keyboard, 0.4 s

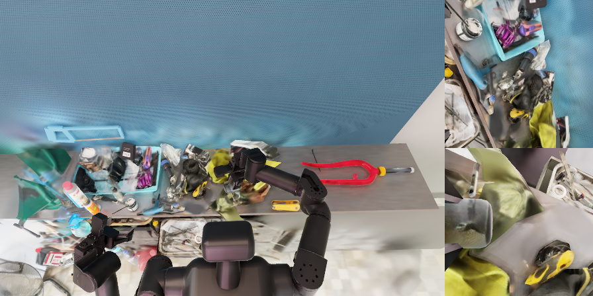R 22 1200 619, -21 97 -10, -39 1 92, 43. L -439 1085 380, 32 59 74, 92 0 -40, 107. Camera 1482, -2 82 57, 100 3 0

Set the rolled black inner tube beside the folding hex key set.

R> d57 f2 s2 e4 x43
